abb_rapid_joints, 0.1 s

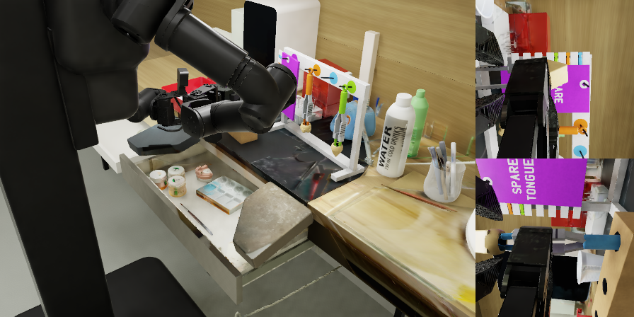R joints -50 -43 108 -117 144 19 67, 409 7 201, 91 41 -5, -41 91 -5, 48. L joints 3 32 -55 -104 12 -16 38, 406 8 140, 94 -33 0, -33 -94 0, 37. Camera -380 -1075 737, 49 70 -52, 81 -58 -1
T_ROB_R: MoveAbsJ [-50.3,-42.6,108.5,-116.9,144.1,19.2,67.3], vmax, fine, tool0;
T_ROB_R: g_MoveTo 47.7;
T_ROB_L: MoveAbsJ [2.8,32.1,-54.6,-104.4,11.6,-16.2,37.8], vmax, fine, tool0;
T_ROB_L: g_MoveTo 36.9;

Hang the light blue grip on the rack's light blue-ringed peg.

T_ROB_R: MoveAbsJ [-49.4,-45.1,110.2,-120.4,147.2,19.0,69.3], vmax, fine, tool0;
T_ROB_R: g_MoveTo 47.5;
T_ROB_L: MoveAbsJ [3.0,27.9,-55.1,-97.4,7.8,-21.6,40.7], vmax, fine, tool0;
T_ROB_L: g_MoveTo 36.7;
